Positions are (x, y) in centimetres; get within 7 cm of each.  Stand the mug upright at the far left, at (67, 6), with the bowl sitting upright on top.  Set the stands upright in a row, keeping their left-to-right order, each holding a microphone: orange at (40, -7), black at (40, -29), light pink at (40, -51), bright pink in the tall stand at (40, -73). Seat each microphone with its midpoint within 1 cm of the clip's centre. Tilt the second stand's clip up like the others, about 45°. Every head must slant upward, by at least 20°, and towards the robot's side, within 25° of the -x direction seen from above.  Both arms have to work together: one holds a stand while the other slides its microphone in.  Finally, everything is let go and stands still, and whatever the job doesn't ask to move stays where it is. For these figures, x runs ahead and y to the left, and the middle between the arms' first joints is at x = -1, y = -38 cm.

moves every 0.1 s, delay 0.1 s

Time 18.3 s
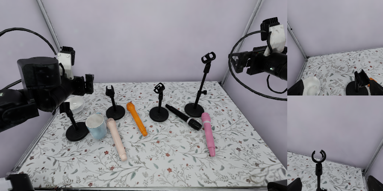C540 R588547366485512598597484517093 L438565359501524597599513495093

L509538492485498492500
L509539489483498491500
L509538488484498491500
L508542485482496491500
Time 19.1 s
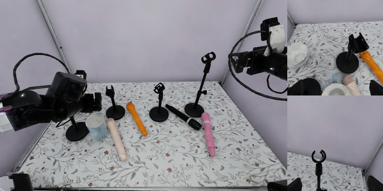C540 R588547366485512598597484517093 L442589353501554584600501498093

L503530479484492494500
L502526478485492494500
L500522479486491495500
L501517481488492496500
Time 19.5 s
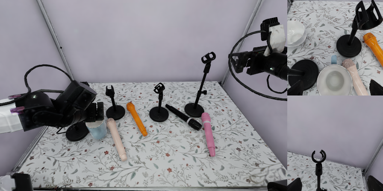C540 R588547366485512598597484517093 L442600347497568573600499505093

L501515482489493497500
L500512484491493497500
L500509486492494498500
L501506489494495498500
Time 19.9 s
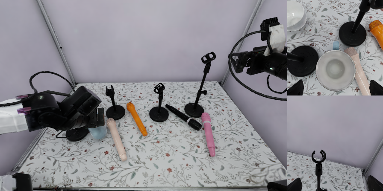C540 R588547366485512598597484517093 L442606341494576565599498511093

L502504491495496499500
L502503492496496499500
L502504493496497499500
L502503494497497499500
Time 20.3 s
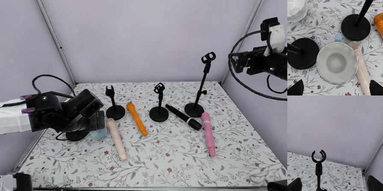C540 R588547366485512598597484517093 L442609339493579561599498514093

L502503495497497500500
L503504495497498501500
L502502496497498501500
L502499497
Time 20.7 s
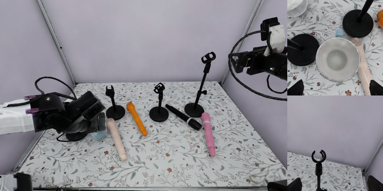C540 R588547366485512598597484517093 L442611337491580559599499516093

L502496498
L502496499
L502496499
L502496499
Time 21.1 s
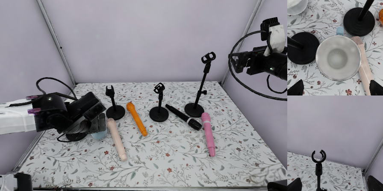C540 R588547366485512598597484517093 L442611337491581558599500517093

L502497500
L501498500
hold
hold
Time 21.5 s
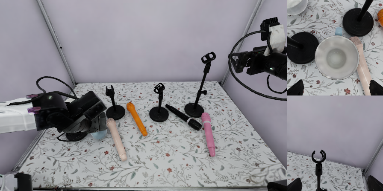C540 R588547366485512598597484517093 L442610337490581558598499517093

hold
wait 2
L503506509502501498500
L507512517503502497500
L505521524503502497500
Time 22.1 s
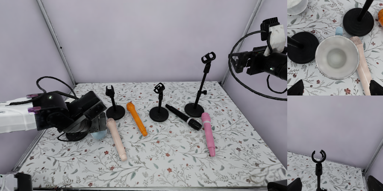C540 R588547366485512598597484517093 L444610338492581559599497517093

L501528524502502499500
L498525519
L499521516
L499518514
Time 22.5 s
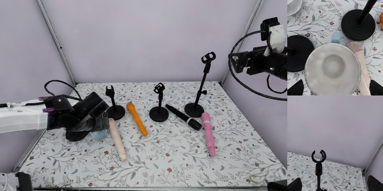C540 R588547366485512598597484517093 L443616343492580559598497518093

L497519512500502500500
L497516509
L498514508
L497512506
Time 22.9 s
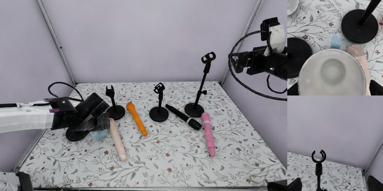C540 R588547366485512598597484517093 L443620346492580559598497517093

L496514506500501501500
L496514505
L496515505499501501500
L494514504
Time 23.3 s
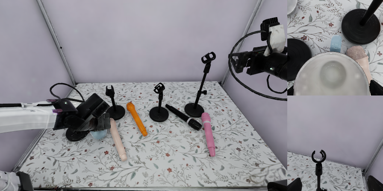C540 R588547366485512598597484517093 L443622347491580559598498517093

L494512503499501501500
L495510502
L496508501
L496507501
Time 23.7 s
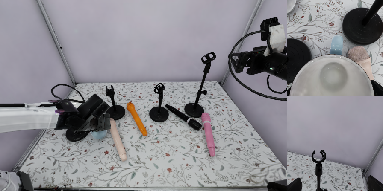C540 R588547366485512598597484517093 L442624348491581558598498517093

L496506501
L496506501
L496506501
L497505500
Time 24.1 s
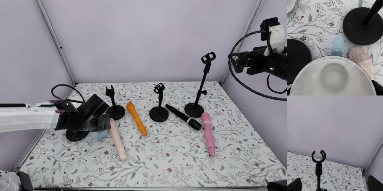C540 R588547366485512598597484517093 L441625348491581558599499517093

L499503500
hold
hold
hold
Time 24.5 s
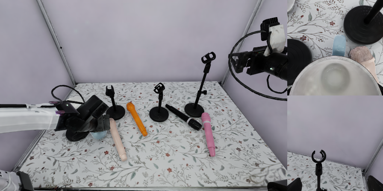C540 R588547366485512598597484517093 L441625348491581558599499516093

hold
L499500499500499500494
L499500499500499500494
L500500499500499500488
L500500499500500500488
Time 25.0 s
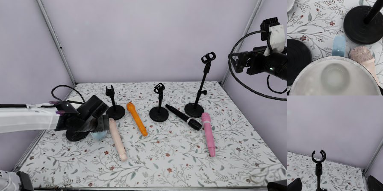C540 R588547366485512598597484517093 L441625348491581558599499516086

L500500499500500500488
L499500499500500500488
L500500500500500500494
L500500500500500500494
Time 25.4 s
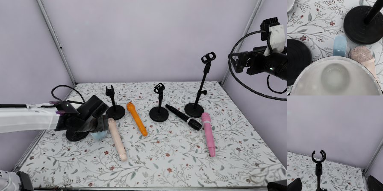C540 R588547366485512598597484517093 L441625348491581558599499516081

L497494497498500502494
L494487494497500503504
L494473490496499504500
L493459487495498505500
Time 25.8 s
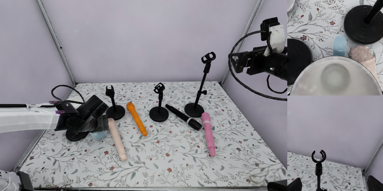C540 R588547366485512598597484517093 L441625348490582557599500516081

L498439488498498503500
L505423491
L508414499505498497500
L505413505507498496500
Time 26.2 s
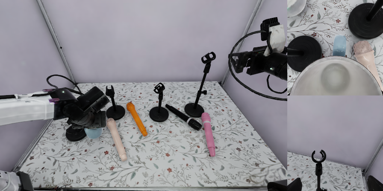C540 R588547366485512598597484517093 L441613344486585551598506517081

L497420518506499497500
L492428528505502498500
L485443537503502500500
L483457540502503501500
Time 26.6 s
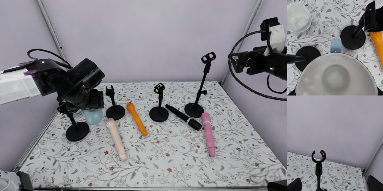C540 R588547366485512598597484517093 L442591350490583555598500518081

L484465538502505501500
L485471539504505500500
L486471542506505499500
L487472546508505498500
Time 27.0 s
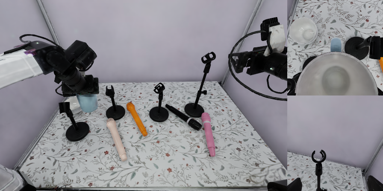C540 R588547366485512598597484517093 L435586361488585552598502519081

L493473539509504497500
L493476541510504496500
L492478543511504496500
L489479550511504496500
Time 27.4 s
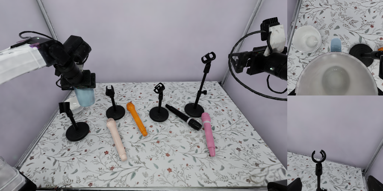C540 R588547366485512598597484517093 L430586370488586550598503518081

L491477544512503496500
L491478544512503497500
L491479544513504497500
L487480550513503497500
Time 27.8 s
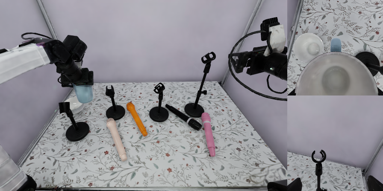C540 R588547366485512598597484517093 L424590379488586549598503518081

L482483555513503497500
L480484556513503497500
L482484555513504497500
L483483553514504498500
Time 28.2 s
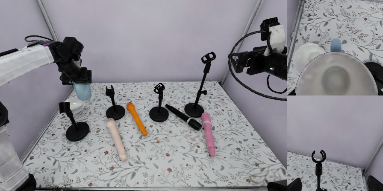C540 R588547366485512598597484517093 L417595391489587548598502518081

L483483553514504498500
L482483553514505498500
L480484553514505498500
L479486553514504499500
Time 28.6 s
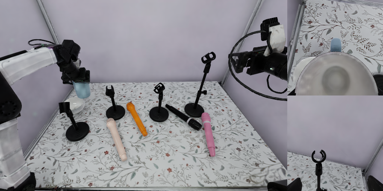C540 R588547366485512598597484517093 L410601401490587548598501518081

L479486551514504499500
L480487551514504499500
L479487550514505499500
L478486550514505499500
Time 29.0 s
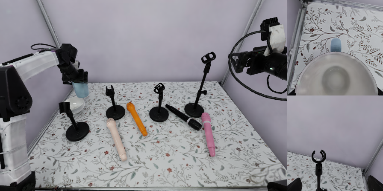C540 R588547366485512598597484517093 L402609413492587548599500517081

L476490548513504500500
L475494546512504500500
L480488541513504500500
L482485541515503500500
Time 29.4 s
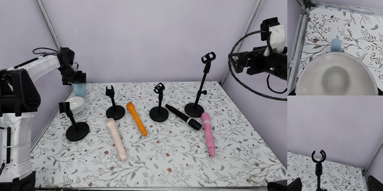C540 R588547366485512598597484517093 L394617421492588547599500516081

L484482541516503500500
L488476538517503500500
L491478534517503501500
L493480529516502501500
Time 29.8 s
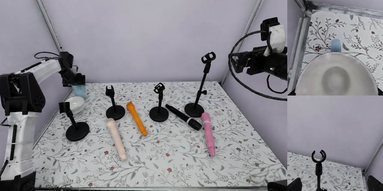C540 R588547366485512598597484517093 L389623426492587549599500516081

L495483526514502501500
L497488521512502500500
L497491518510502500500
L498494515509502500500
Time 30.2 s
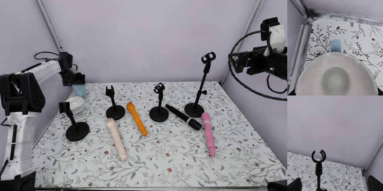C540 R588547366485512598597484517093 L388623430492584554599499516081

L498495512507502500500
L499497510506502500500
L499500506504502500500
L500502505503502500500
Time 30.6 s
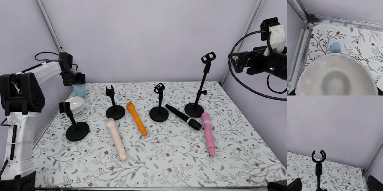C540 R588547366485512598597484517093 L388623431492582556599499516081

L500504503
L500506500
L500505499
L501505498
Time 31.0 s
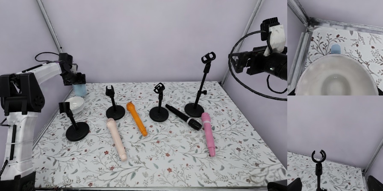C540 R588547366485512598597484517093 L387623433491580559599499516081

L501505498498502499514
L501505497498502499513
L501505497498502499510
L501503499
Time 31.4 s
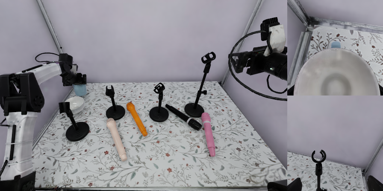C540 R588547366485512598597484517093 L387624432491581558599499516092

hold
hold
hold
hold
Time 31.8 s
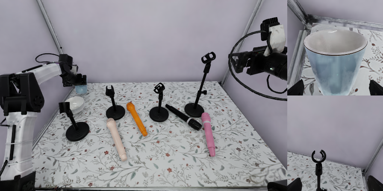C540 R588547366485512598597484517093 L388625432493581558599499514092

L500499502
L500499501
L500498501
L500496502
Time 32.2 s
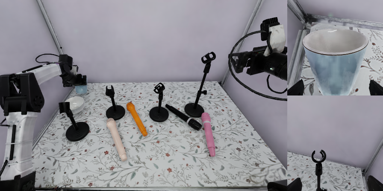C540 R588547366485512598597484517093 L388626432493582557599498514092

L500496502
L500496501
L500496502
L500496502
L499497502
L499498501
hold
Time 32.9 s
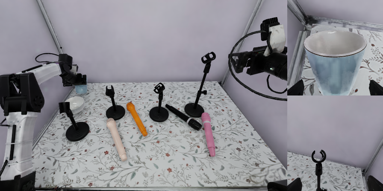C540 R588547366485512598597484517093 L388625432493581558599498514092

hold
L500495495
L501489490
L502479481
L503468474
L504452473502498501500
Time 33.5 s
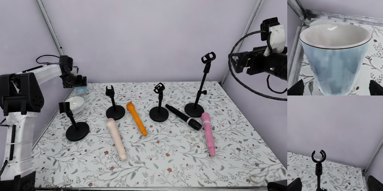C540 R588547366485512598597484517093 L388628428494584554599499514092

L504440477506497501500
L506449479507492502500
L507466477505487503500
L513482472504481504490
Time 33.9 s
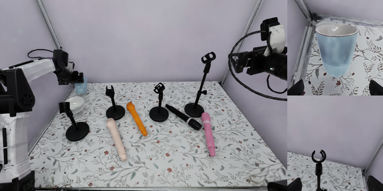C540 R588547366485512598597484517093 L388616423492582557599499516092

L520488470505477505490
L525489466507475505460
L523485466510474506460
L515481473511477505465
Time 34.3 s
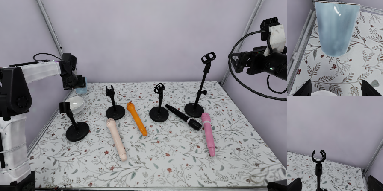C540 R588547366485512598597484517093 L397619412478583551594505533048

L513483473511477505479
L513485473511478505486
L509488475510481505494
L511488475509484505500
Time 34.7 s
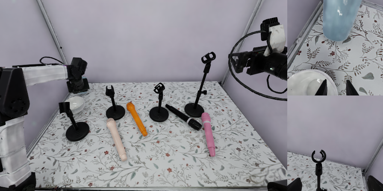C540 R588547366485512598597484517093 L402620405468580550589507546027

L507487478509486504500
L505487478509487504500
L502486483508490504500
L502486485507491504500
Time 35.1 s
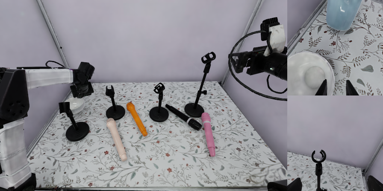C540 R588547366485512598597484517093 L407621399461578549584508554027

L501486487507492503500
L501487486506493503500
L502488484505494503500
L501487486505495504500
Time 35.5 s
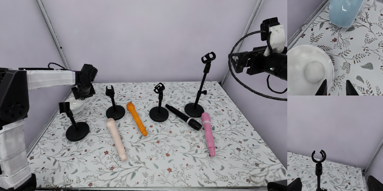C540 R588547366485512598597484517093 L409622397458577549581507558027

L501487487505495504500
L501488486504496504500
L501489486504496504500
L499489487504496504500
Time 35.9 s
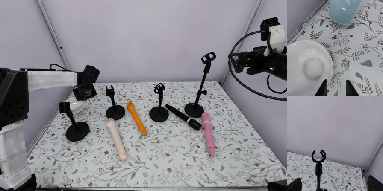C540 R588547366485512598597484517093 L410622395457576549581508559027

L498487490504496503500
L496486491504497503500
L496485492504497503500
L496485492504497503500
